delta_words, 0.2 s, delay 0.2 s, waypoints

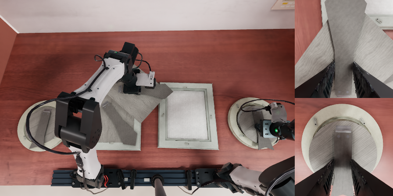R 480 742 140, 1 95 31, 100 -1 -1, 39. L -50 717 306, 28 96 -2, -5 0 -100, 40. Camera 795, -1 94 34, 100 2 0

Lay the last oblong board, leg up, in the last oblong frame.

R right 1 up 2 away 1 tipaway 1 tipright 1 close 39 L right 5 up 15 away 1 tipaway 1 tipright 2 close 40
